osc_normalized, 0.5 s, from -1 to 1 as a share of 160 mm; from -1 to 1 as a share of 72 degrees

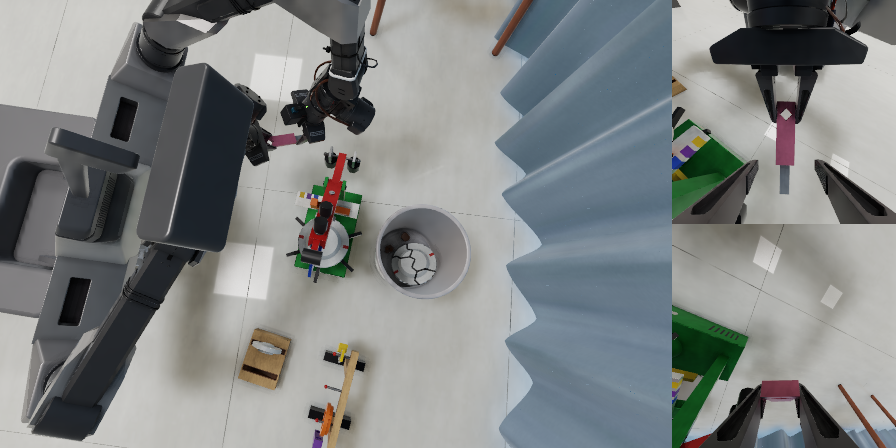R 157 222 274, 32 31 -89, -45 88 15, 26. L 217 250 300, -48 -11 -87, -48 86 15, 55. Camera 365 -89 1080, -2 16 -99, 99 15 0

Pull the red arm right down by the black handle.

[0.000, -0.309, 0.329, -0.033, -0.065, -0.143, 1.00, 0.277, -0.288, 0.523, -0.041, -0.040, 0.220, -0.19]
